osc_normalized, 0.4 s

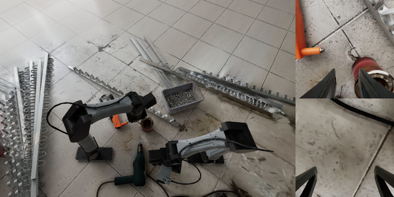R -56 -88 29, -17 3 -99, 26 97 -1, 95. L 191 80 88, 14 8 -99, 37 -93 -2, 36. Camera -154 0 911, 50 2 -87, 3 -100 0

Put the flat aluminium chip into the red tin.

[0.000, 0.000, 0.000, 0.000, 0.000, 0.000, -0.95, 0.103, 0.296, 0.001, 0.005, -0.002, 0.129, 0.24]
